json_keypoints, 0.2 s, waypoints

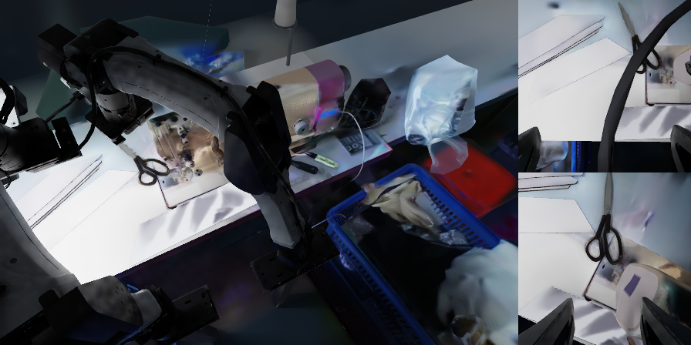R 349 77 245, 36 12 -93, 47 -88 7, 51. L 273 208 312, 46 1 -89, 3 -100 1, 98. Camera -126 2 703, 47 -24 -85, -44 -90 0
{"right": {"points": [306.5, 62.9, 356.0, 332.8, 108.8, 242.5, 366.0, 46.1, 247.2]}, "left": {"points": [218.1, 207.2, 419.0, 274.6, 148.9, 312.7, 271.4, 267.1, 311.9]}}

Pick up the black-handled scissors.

{"right": {"points": [331.3, 88.6, 333.0, 352.3, 131.8, 217.7, 384.6, 70.2, 221.5]}}
